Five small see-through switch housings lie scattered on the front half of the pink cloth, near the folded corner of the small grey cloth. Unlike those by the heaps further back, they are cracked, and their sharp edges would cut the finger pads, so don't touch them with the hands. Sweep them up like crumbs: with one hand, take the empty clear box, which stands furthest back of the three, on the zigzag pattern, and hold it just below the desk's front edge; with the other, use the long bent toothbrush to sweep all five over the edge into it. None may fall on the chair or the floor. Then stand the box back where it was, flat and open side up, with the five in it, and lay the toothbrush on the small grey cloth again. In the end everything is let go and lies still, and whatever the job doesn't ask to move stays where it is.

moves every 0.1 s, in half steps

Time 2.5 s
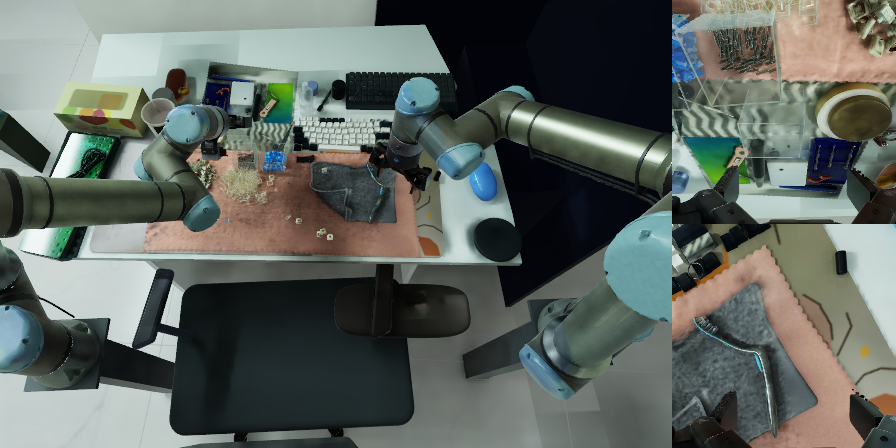C565 R534735383500600500586500449087 L428736434502577564400500504088

R440584498502470498500 L527548513
R462566498500484500500 L512522505
R476546497500488500500 L506508503
R490520501
R496510500
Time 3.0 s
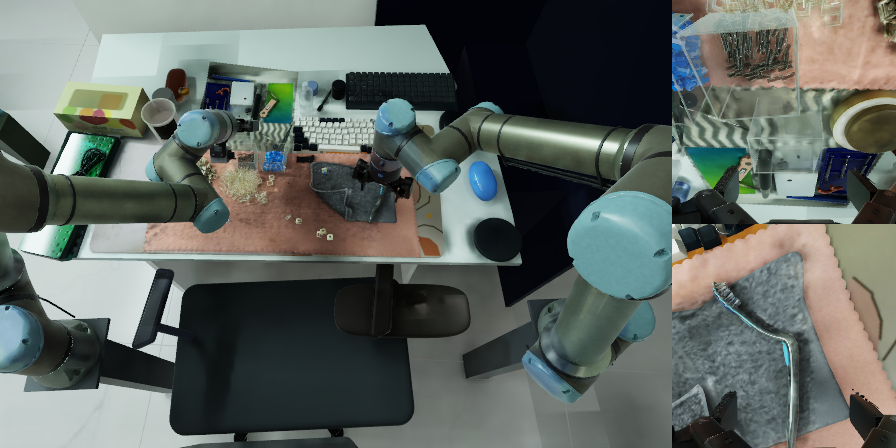C565 R528747382500600500592500460087 L431740436502577564400500504088

hold
hold
hold
R502510502500498500481 L502510502
R503520506500496500481 L505520507500502498500
R505534509500494500460 L507536511
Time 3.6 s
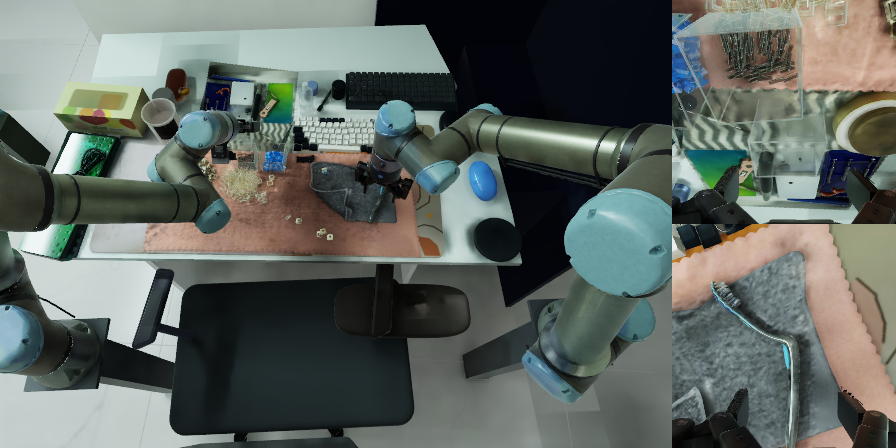C565 R528749383500600500592500461070 L431742436503577564400500504088

R507538509500494500471 L509542513500504500500
R505536507500496500468 L505544509500502502495
R504528504500500500483 L503540506500502500495
R500522502500500500487 L500534504500500500494
R500520500500500500494 L500532504
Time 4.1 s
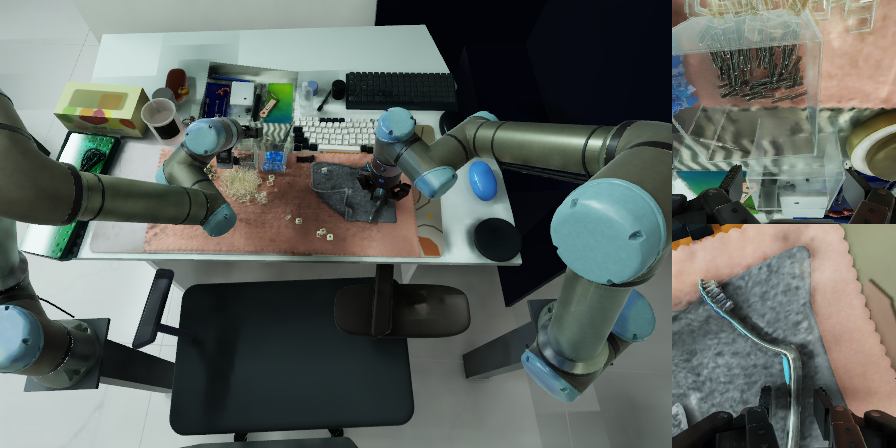C565 R529756384500600500593500463033 L432751438504577564400500506082

R500514500500500500464 L498518500500500500462
R500506500500500500470 L500508500500500500463
R500502500500500500471 L498502500500500500464
R500502500500500500486 L500500500500500500480
R500502500500500500489 L500500500500500500480
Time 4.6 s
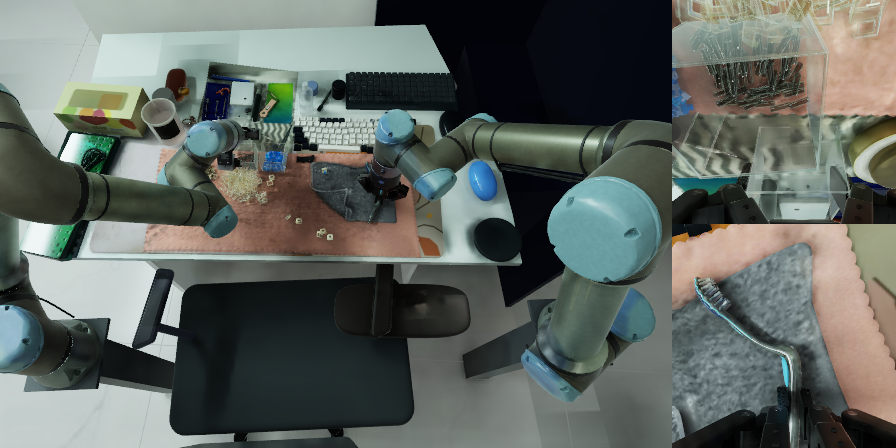C565 R529757384500600500593500463011 L432752438504577564400500506064

R500500500500500500490 L500502500500500500480
R500500500500500500489
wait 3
R500488500 L498488500
R500476500 L498474500
R498452502 L500438500
R498436502 L500410500
R498440502 L501392486
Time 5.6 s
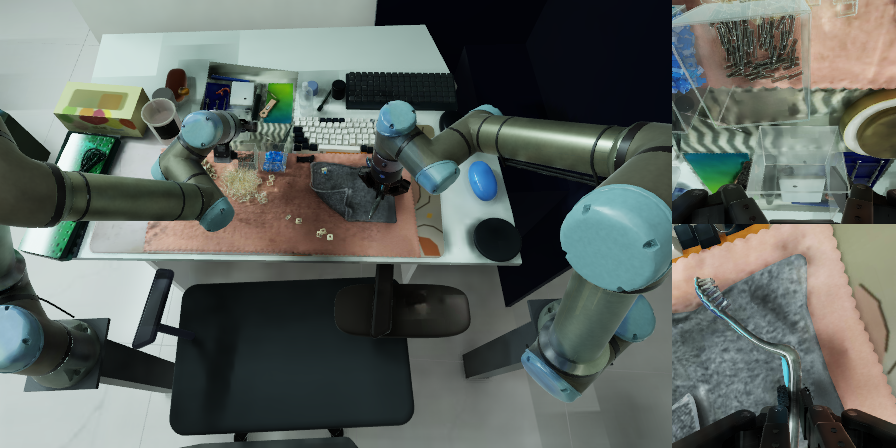C565 R529749384500600500593500463011 L432741438503577564400500506064

R500452502 L501396474
R498476502 L503426468
R498488502 L501454472
L500482484
L499490492
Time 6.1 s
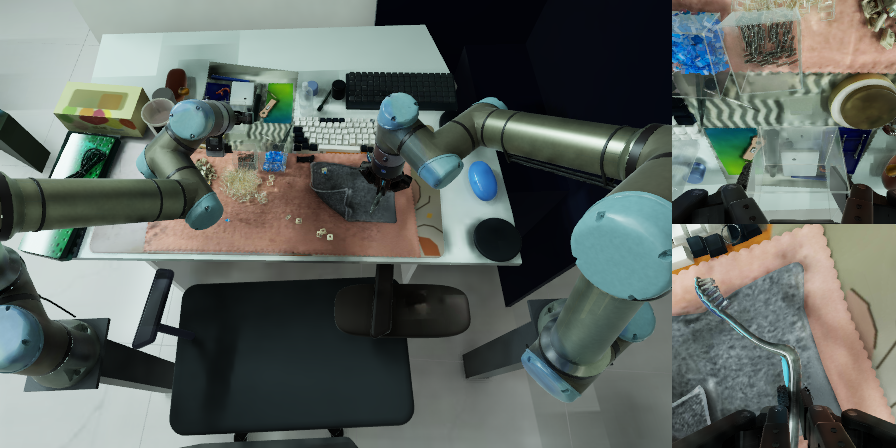C565 R529745384500600500593500463011 L432729433504577564400500506064

hold
hold
L505500486
L509500475
L521504438
L527506412
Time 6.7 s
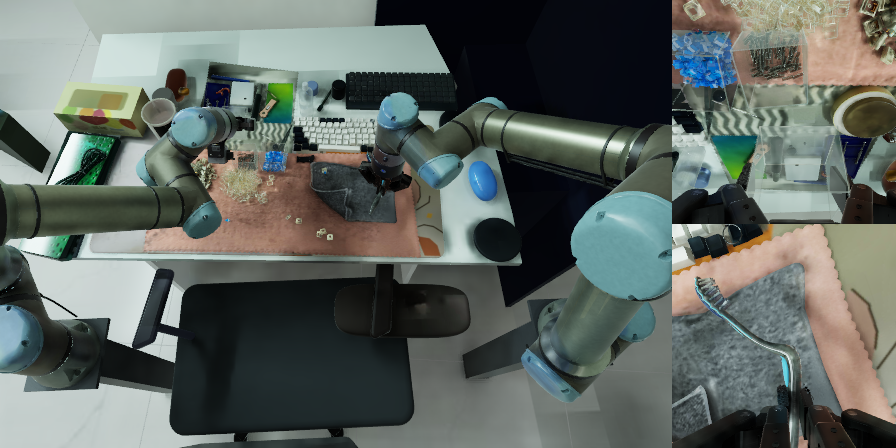C565 R529744384500600500593500463011 L435729426504577564400500505064

R492498499498506500490 L541510380
R486498501498512500490 L544512368500498500490
R466498498498528500490 L547514356
R452500499498540500490 L547512356
R432498499496556502490 L547512356
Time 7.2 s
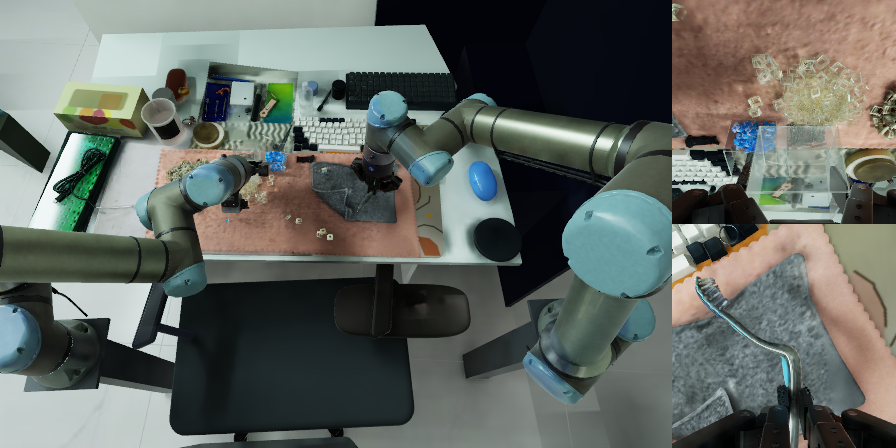C565 R522744384500600499584500446011 L445732395503577564400500505064

R424498498496564504490 L547512358500498500490
R418496497496568504490 L547514358
R418498497496568502490 L547514358
R418498499496568502490 L547514358
R416498499496568502490 L547512358500498498490
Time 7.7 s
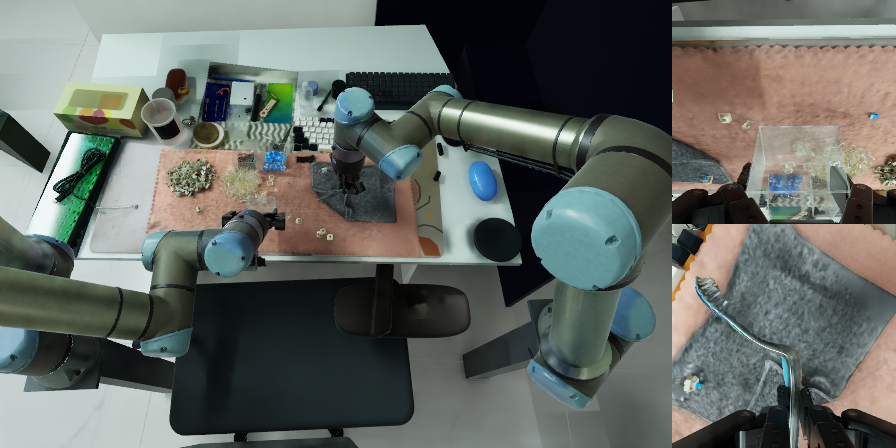C565 R503743384496600497545499411011 L456736363502577564400500504064

R416496499496568502490 L547512356
R418496499496568502490 L547512356
R418498499496568502490 L548530370500498500490
R418498499496568504490 L546546386
R416498499496568504490 L540578424
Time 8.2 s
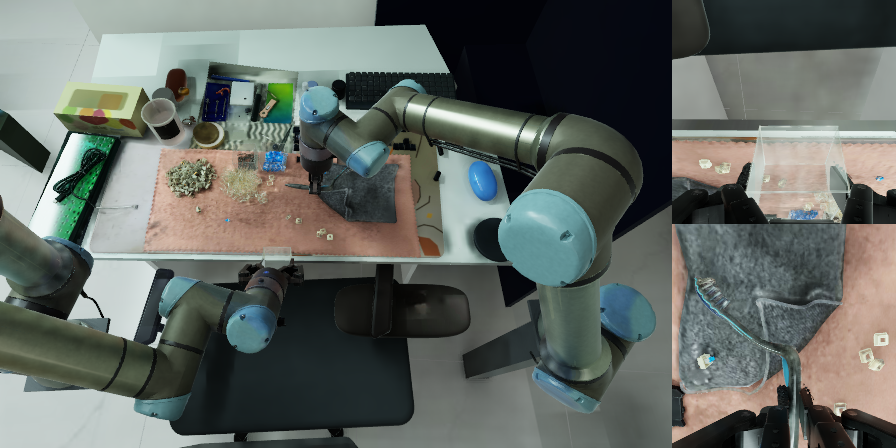C565 R484742384493600497492497400011 L466742333502577564400500502064

R418498497496568502490 L535596453
R426498498496560502490 L530614485
R436498499496554502490 L527616495
R458500500498536502490 L524608504
R472500499498524500490 L521600508
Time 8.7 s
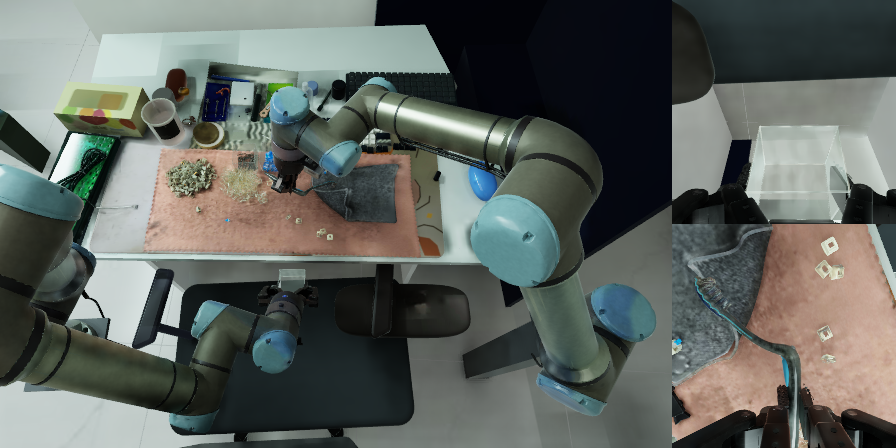C565 R469741384490599498453494412011 L473767330502577564400500502064

R490502499498510500490 L513564526
R496502500 L508538539
L503510547
L502506538
L500500522
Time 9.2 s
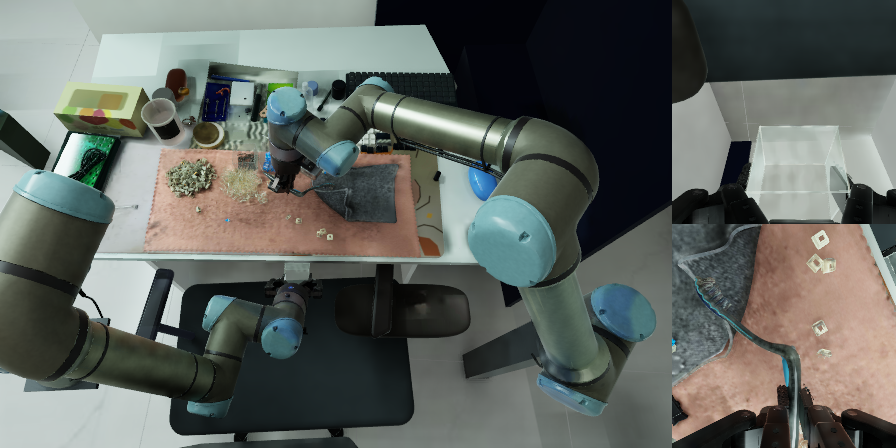C565 R468741384490599498450493414011 L474774337501577564400500502064

L501500510
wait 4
R489502493500496500490
R480506484500490500490
R450512461500478500490
R429518444500468500490
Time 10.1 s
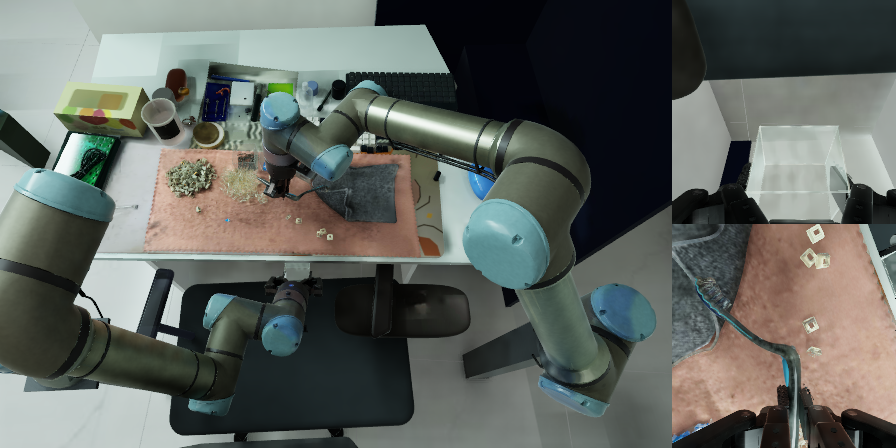C565 R463743380490599497457493410011 L474774338501577564400500502064

R411522430500460500490
R409524428500458500490
R426528440500468500490
R445532454502476500490
R474536475500488500490
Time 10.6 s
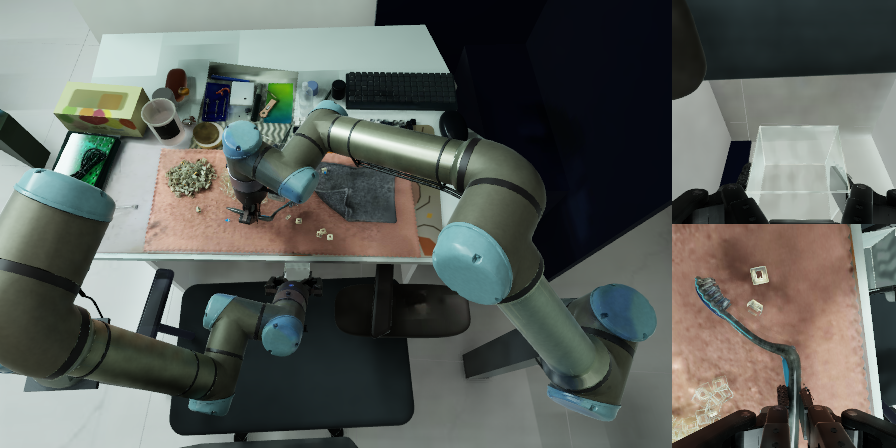C565 R447749368491599495480493402011 L474774338501577564400500502064

R487536487502494500490
R498530498
R500524500
R503512494500504500490
R505506488500510500490
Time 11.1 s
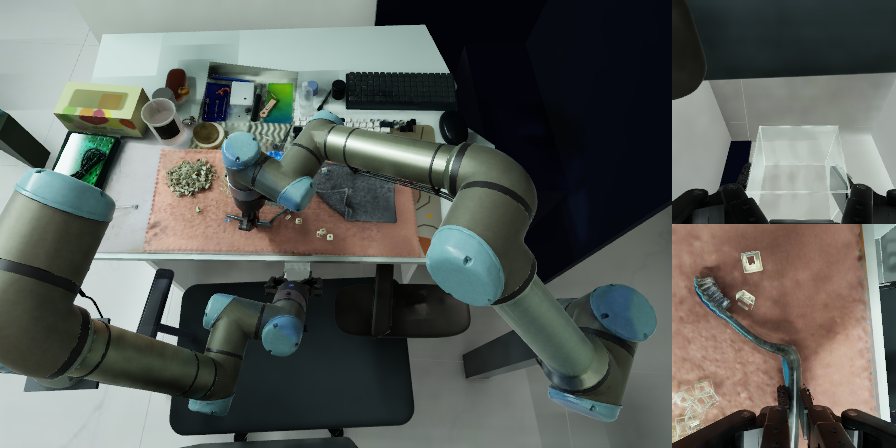C565 R446755366491600495481494402011 L474774338501577564400500502064

R513500475500522500490
R514494467500532500490
R514494459500546500490
R510494459500552500490
R508494465500550500490
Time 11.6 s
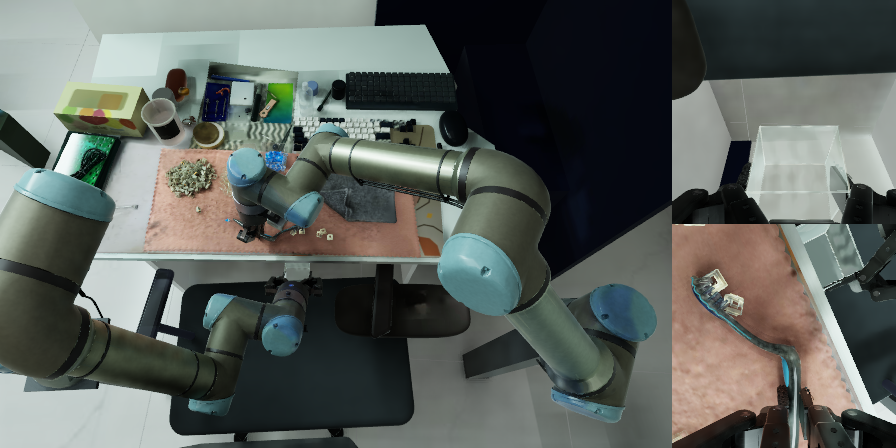C565 R449756359491600498455494411011 L474774338501577564400500502064

R505494470500544500490
R500496482502530500490
R499496488502520500490
R498494496502508500490
R500496498
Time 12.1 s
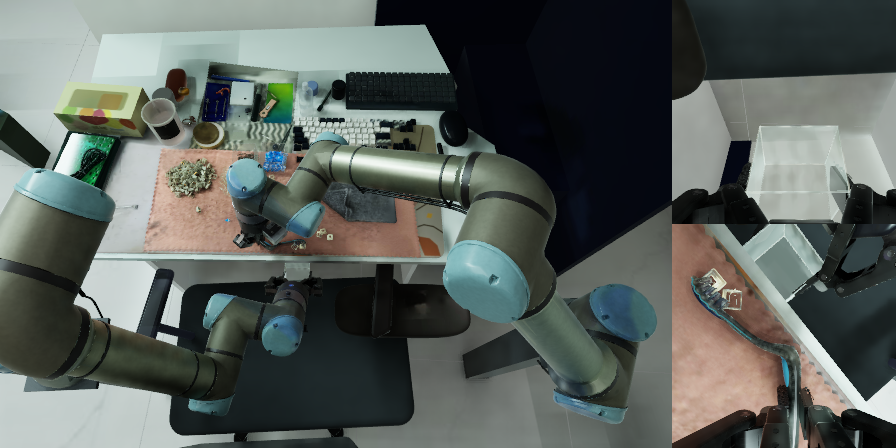C565 R450756355491600500436494424011 L474774338501577564400500502064

R498494500
R498496500
R498496500
R498496500
R498496500
R498496500
R500496500
R500496500
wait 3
R499498488
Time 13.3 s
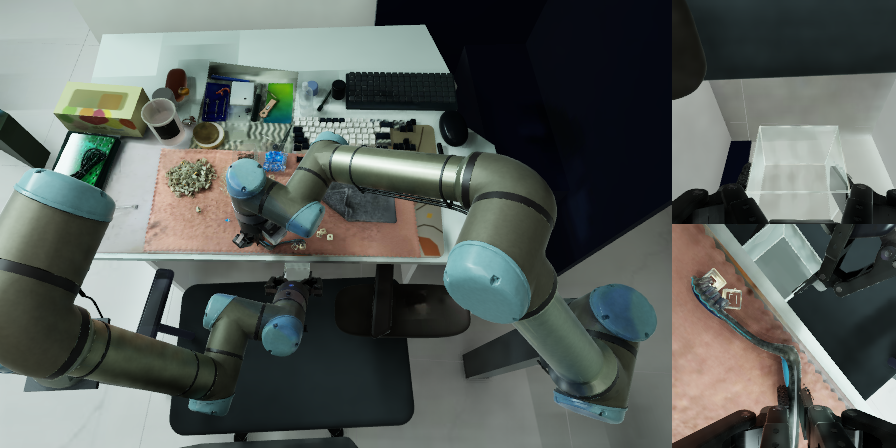C565 R449755354491600501436494424011 L474774338501577564400500502064

R501500476500500502490
R499500468
R499500468500500504490
R499500472
R501500476
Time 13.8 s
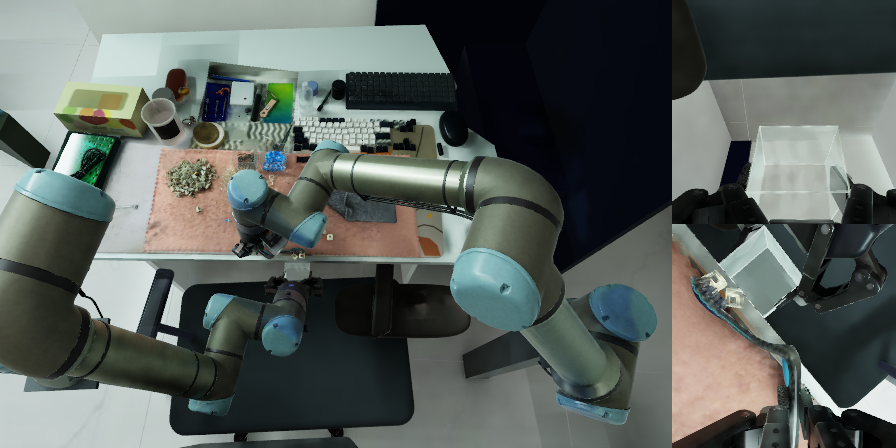C565 R449755349489599501436493424011 L474774338501577564400500502064

R500504482
R500506484
R499508486
R500508484
R500504484
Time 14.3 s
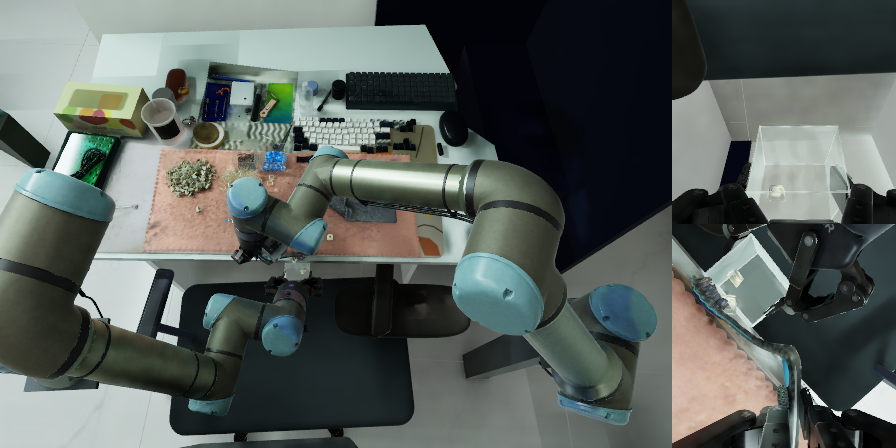C565 R449756345488599501436493424011 L474774338501577564400500502064

R500504482
R501502488
R501502494
hold
hold
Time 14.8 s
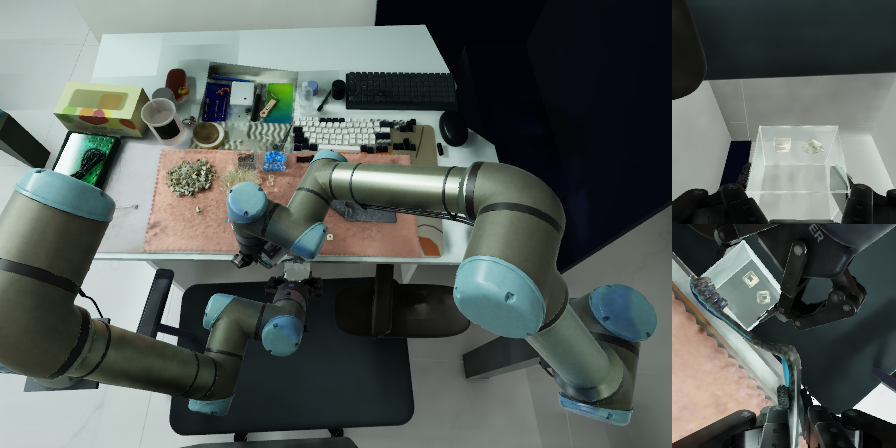C565 R449756343489599500436493424011 L474774338501577564400500502064

hold
hold
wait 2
R500488504 L510500499
R499476506 L520500500
R506458515500498500490 L544500499
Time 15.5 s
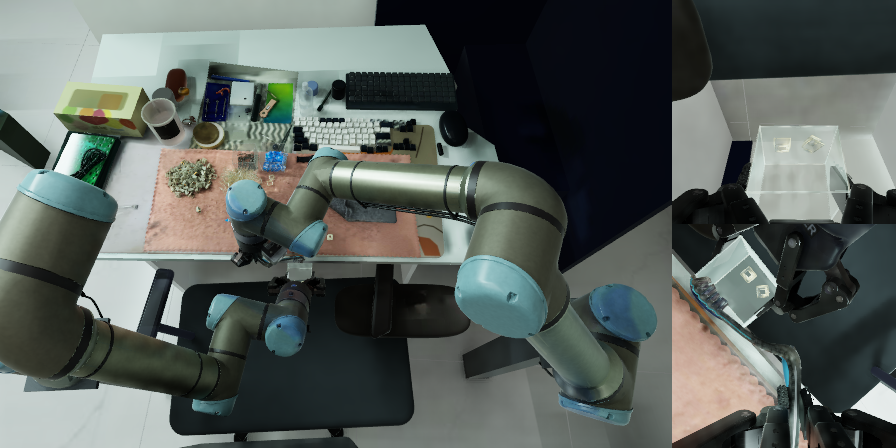C565 R449754343489599500436493424011 L477774338501577564400500502064

R512450521500494500490 L558500500
R538462540500478502490 L570500499
R557480554500466502490 L570500499
R575494566500456504490 L556500500
R575496568500456502490 L540500500
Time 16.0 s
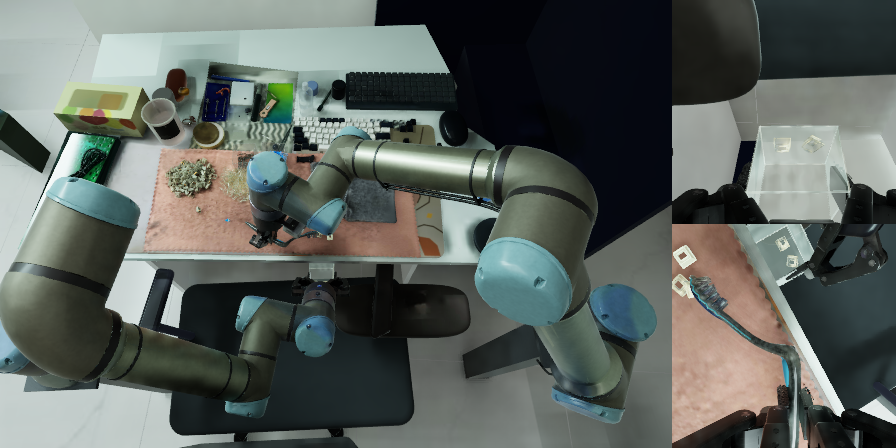C565 R460748354488599498454492412011 L491774338502577564400500502064

R557508550498466502490 L516500502
R537518532500478502490 L508500499
R513530509500492502490
R508536503
R498528498
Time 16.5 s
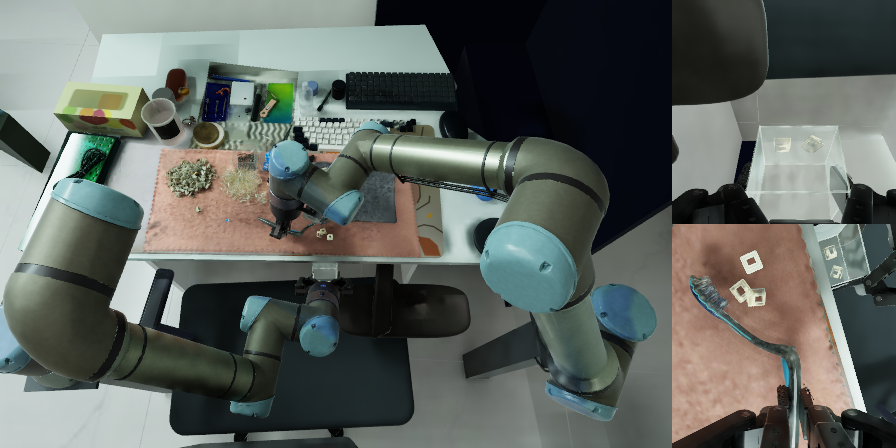C565 R466752359487599496466492406011 L493774338501577564400500502064

R500526498
R500514496498504500490
R503508492498510500490
R506504485498524500490
R504500480500534500490
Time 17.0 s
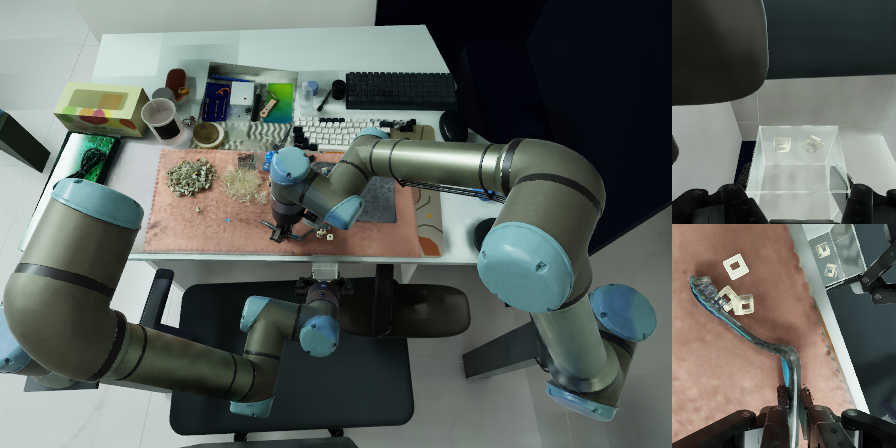C565 R467755358487599496457491410011 L493774338501577564400500502064

R504498478500540500490
R502498478500540500490
R502500484500530500490
R501500490500522500490
R500500496500508500490
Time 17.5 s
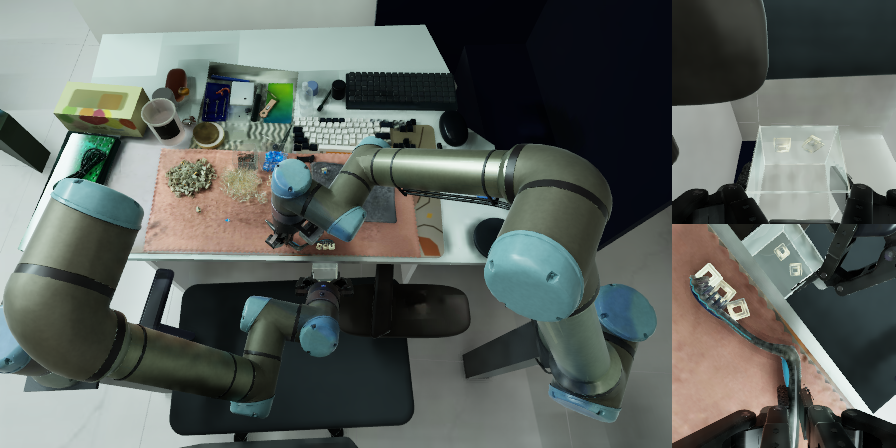C565 R467755354486599500436491423011 L493774338501577564400500502064

hold
hold
hold
hold
R499498488
R498498478
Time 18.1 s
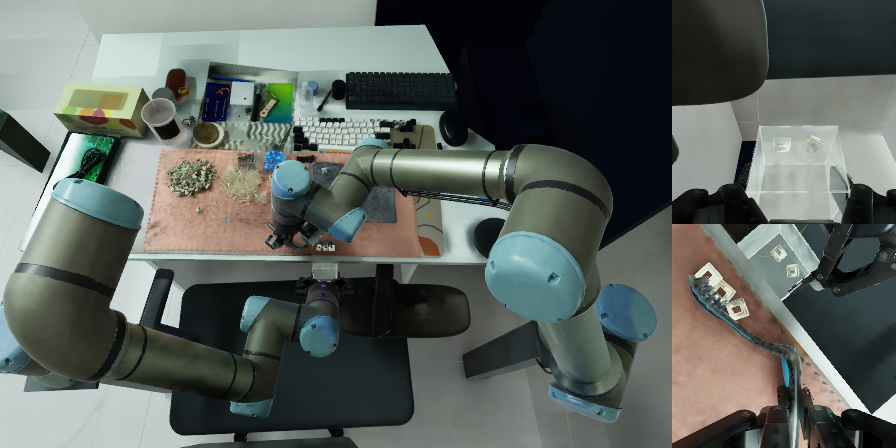C565 R467755353486599500436491423011 L493774338501577564400500502064

R499500468
R499500470
R501500474
R500498478
R500502482
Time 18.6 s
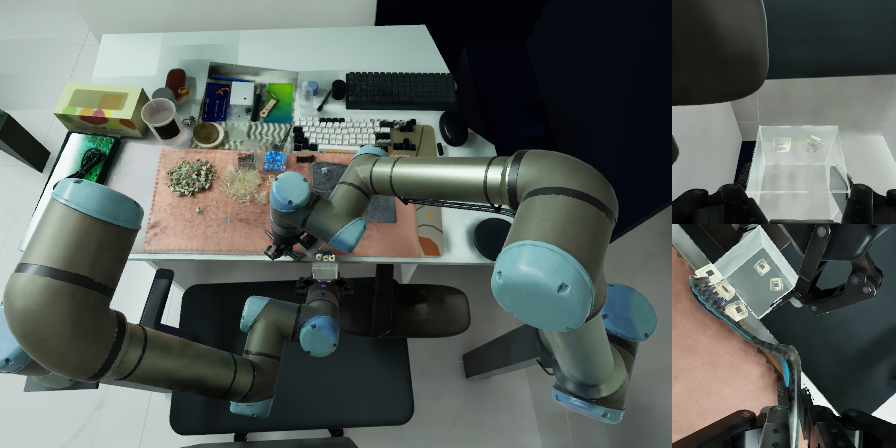C565 R467755347486599500436491423011 L493774338501577564400500502064

R500504484
R499506486
R501508486
R500506484
R500504484
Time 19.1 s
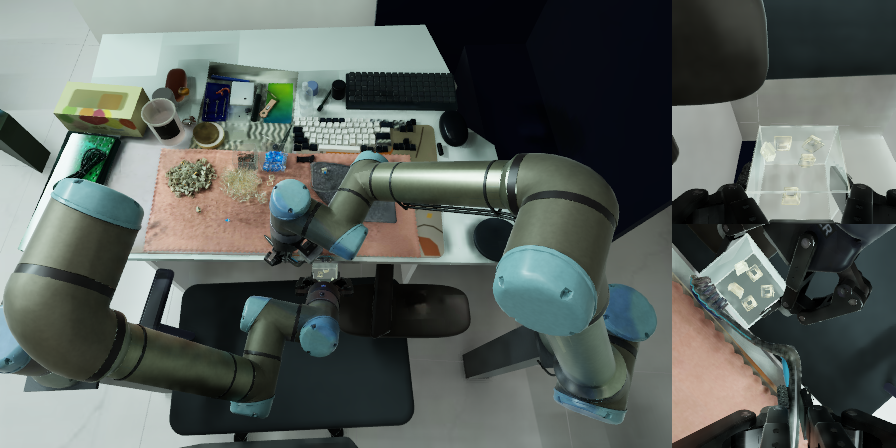C565 R467756343486599500436491423011 L493774338501577564400500502064

R499502488
R500500496
hold
hold
R502488504
R501476506
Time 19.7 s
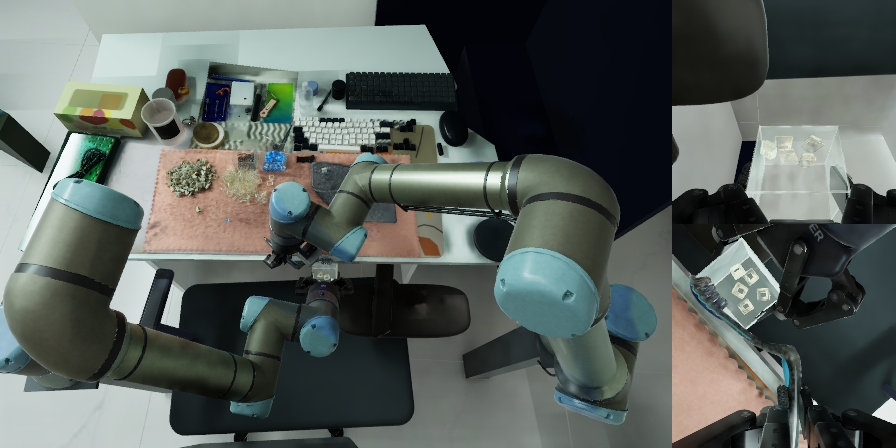C565 R467755342486599500436491423011 L493774338501577564400500502064

R502448516
R503428524
R517432532502486498490
R529454531502472498490
R552480540504452498490 L499500486
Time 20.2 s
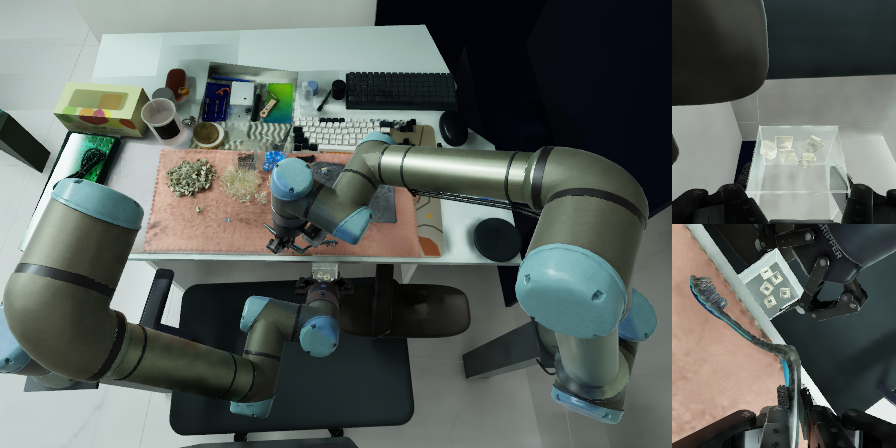C565 R471743348487599500445493417011 L493774338501577564400500502064

R568492543504440496490 L499500472
R577500548504432496490 L497488455
R577500548504430496490 L493476449
R581502549504430496490 L488436465
R581500549504430496490 L482406484
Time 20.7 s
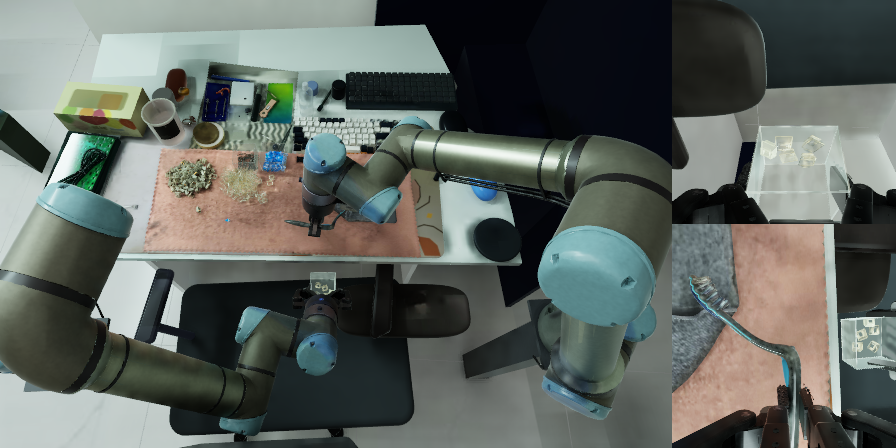C565 R488743359490600497495497400011 L491767330501577564400500502064

R581502549505430494490 L476374499
R581500549504430496490 L474368499
R581502549504430496490 L466372519
R581502549504430496490 L460384536
R579502549505430494490 L446418577
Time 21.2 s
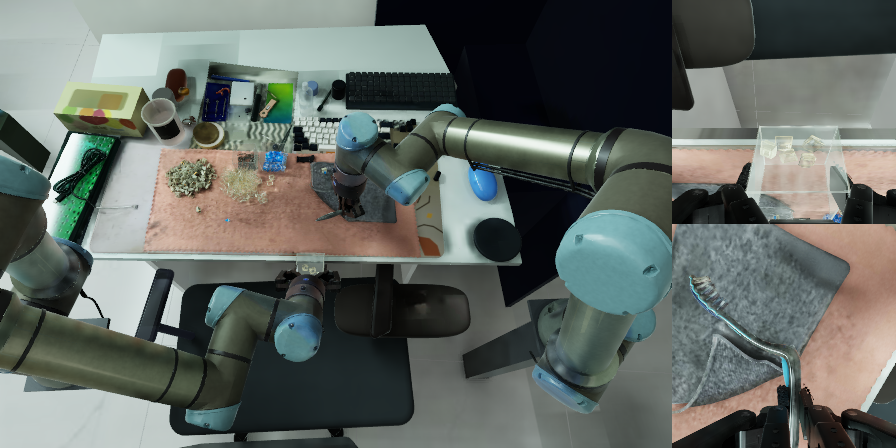C565 R506743370495600497549500413011 L484740334501577564400500502064

R581502549505430494490 L439444604
R581502551504430496490 L432472632
R581502551504430496490 L433480636500502500490
R570506544504436496490 L431486640
R559510536504442496490 L431486640
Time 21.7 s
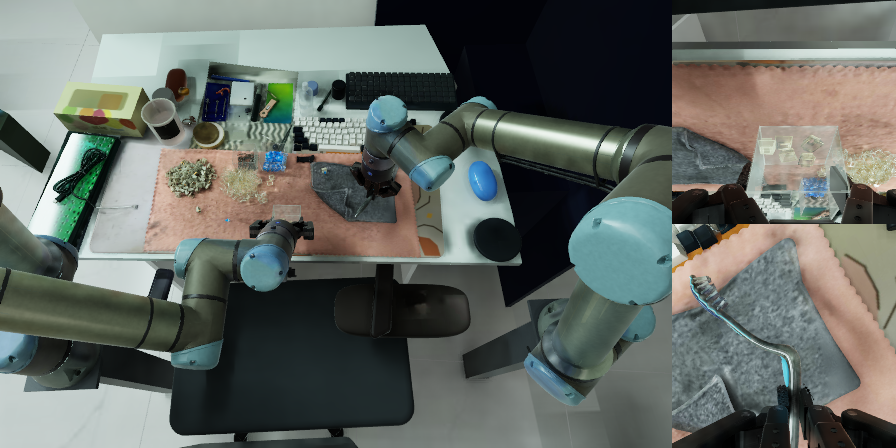C565 R522743380499600499585500447011 L470734359502577564400500503064

R542530524502462498490 L431486640
R530544519502478500490 L431488638500502500490
R515548510500494500490 L429488637
R508542505 L429488637
R502524500 L429488639
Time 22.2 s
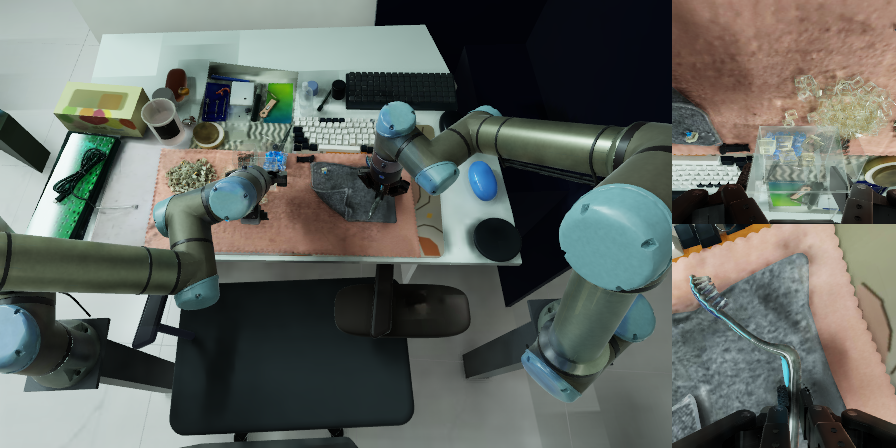C565 R528751384500600500593500463011 L453731394502577564400500504064

R502512500 L431488638
L433488638500502500490
L433488638
L434492634
L436494628
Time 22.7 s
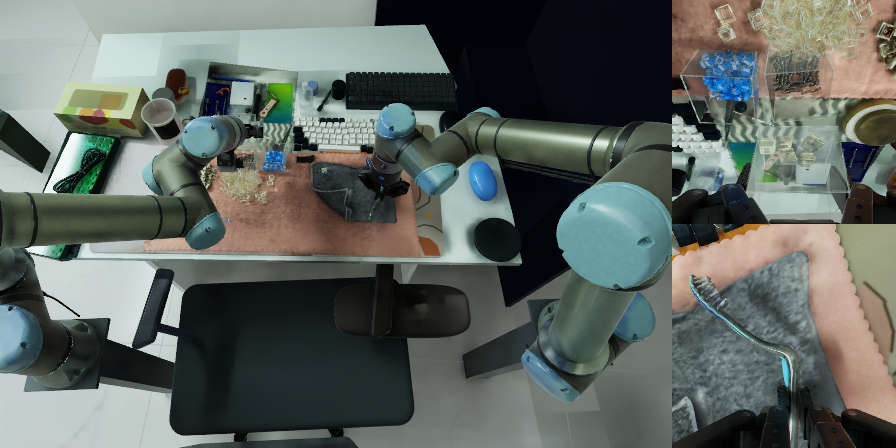C565 R529752384500600500593500463011 L438728425503577564400500505064

L451524599
L464548575500502500490
L482578536
L492586521
L500576504
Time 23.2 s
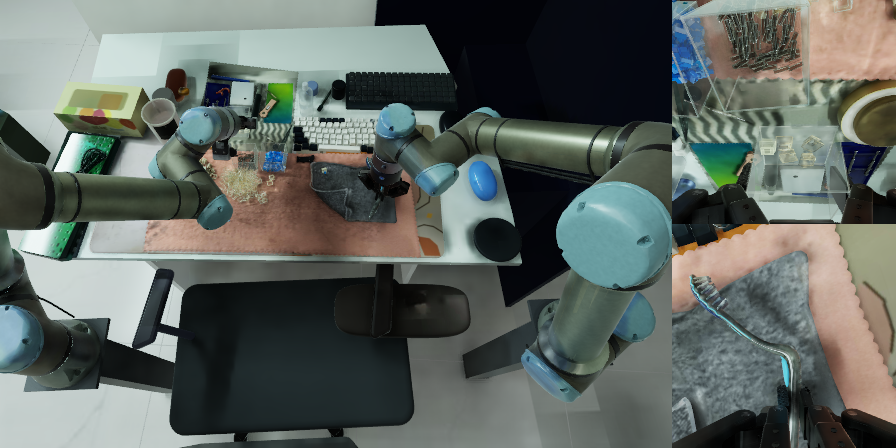C565 R529752384500600500593500463011 L432742438503577564400500506064

L498556504
L498526502
L498510502
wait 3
R500508500 L498508500
R500514500 L498516500
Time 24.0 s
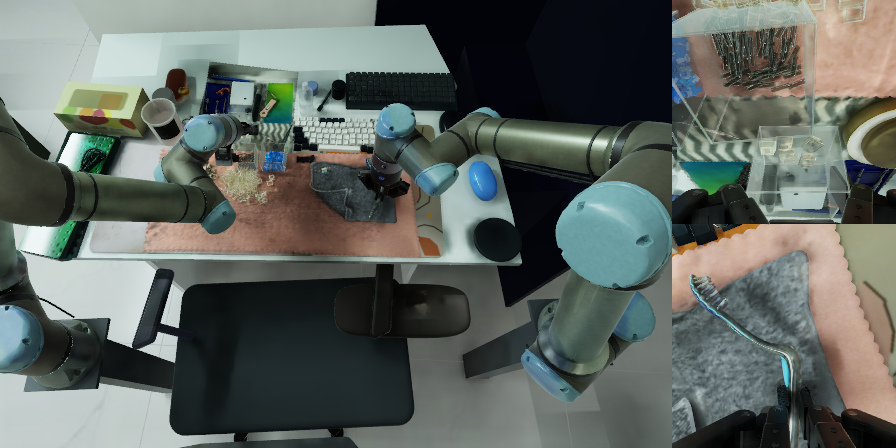C565 R529753384500600500593500463011 L432747438503577564400500506064

R500518500 L500524500
R500518498 L500524500
R500516498 L500520500
R500514498 L500516500
R500508498 L498510500
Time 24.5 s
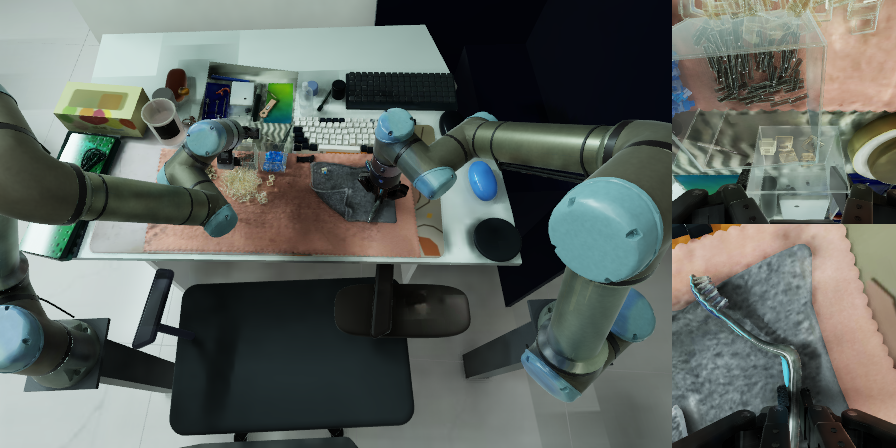C565 R529756384500600500593500463011 L432751438503577564400500506064

L498506498
hold
hold
hold
hold
R500500500500500500523 L500500500500500500524
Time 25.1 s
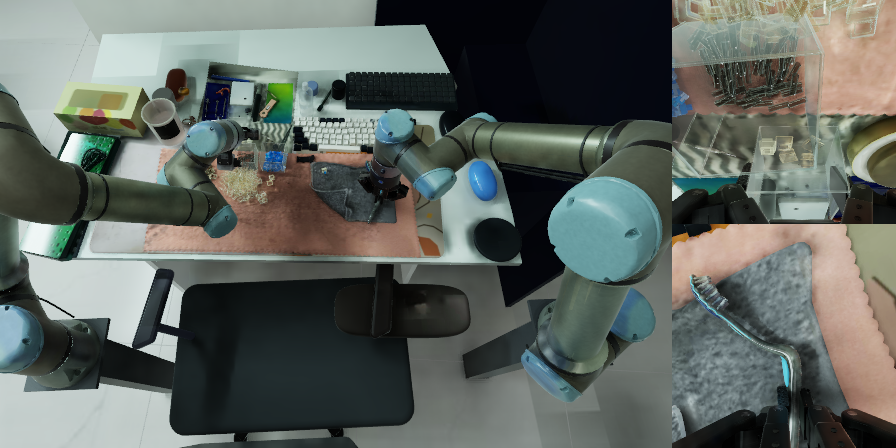C565 R529756384500600500593500463011 L432752438503577564400500506064

R500500500500500500523 L500500500500500500524
R500500500500500500523 L500500500500500500524
R500500500500500500513 L500500500500500500515
hold
R500498500
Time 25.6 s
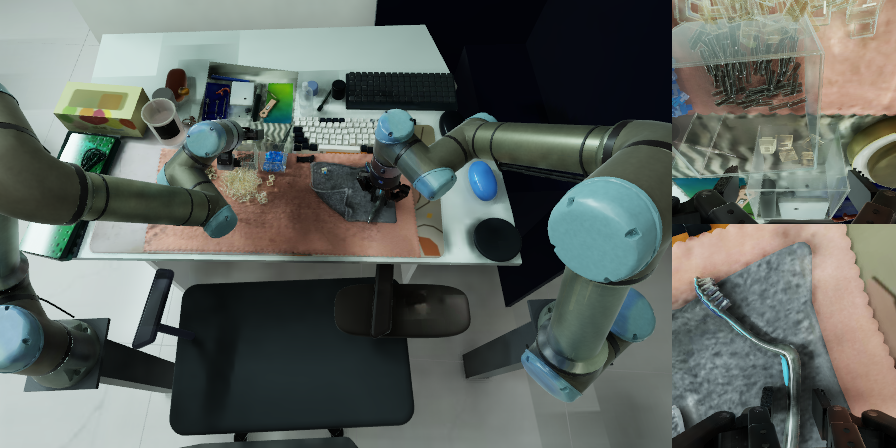C565 R529756384500600500593500463034 L432752438503577564400500506088

R500484500500500500505 L500490500
R500470500500500500505 L500480498
R500432502500500500524 L500452496
R500406502500500500519 L503434492
R498384504502500500540 L502414482
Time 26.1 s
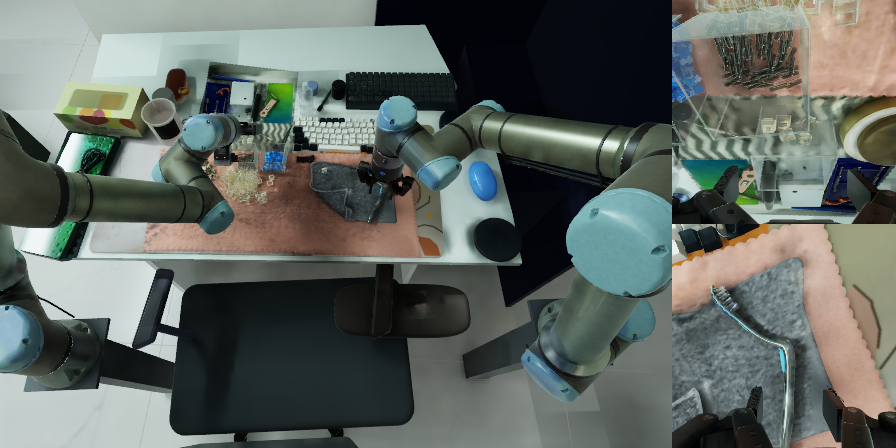C565 R529747384500600499593499463051 L432745437503577564400499506088

R498384504502500500529 L503406474
R500410502502500500531 L501408470
R500436502500500500520 L501416472
R500472502500500500508 L500442478
R498484504 L501458486
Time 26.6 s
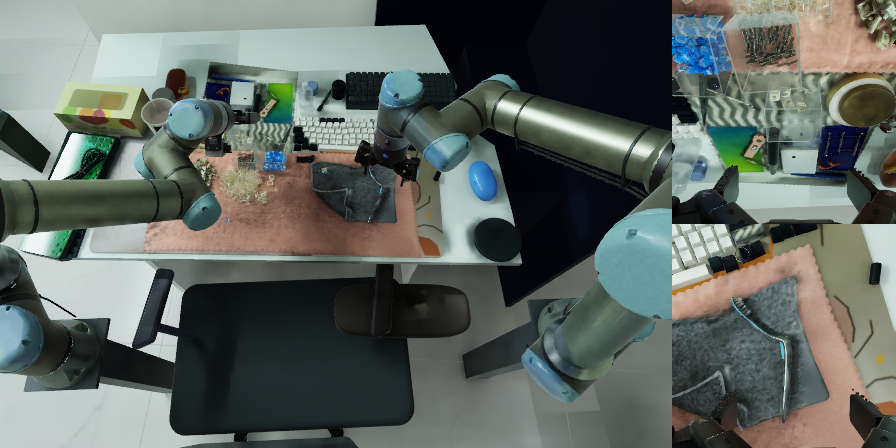C565 R529729384501600500593499463088 L432726431503577564400500506088

L501482494
L500490498
hold
hold
hold
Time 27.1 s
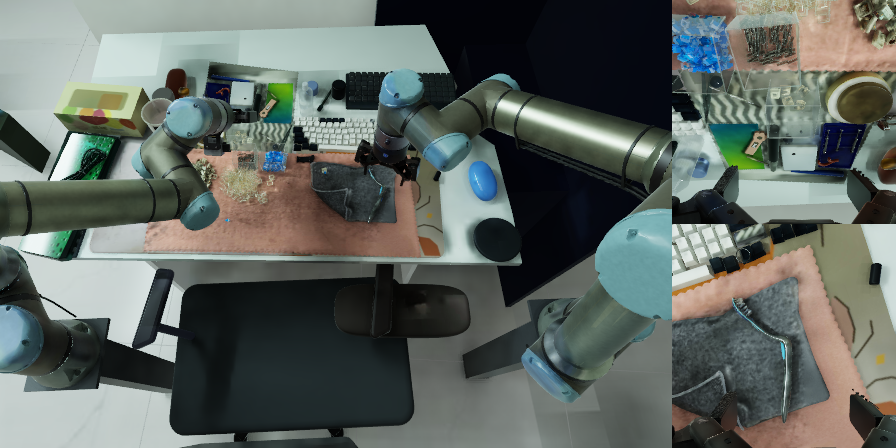C565 R529729384500600500593499463088 L432724431503577564400500506088

hold
hold
hold
hold
hold
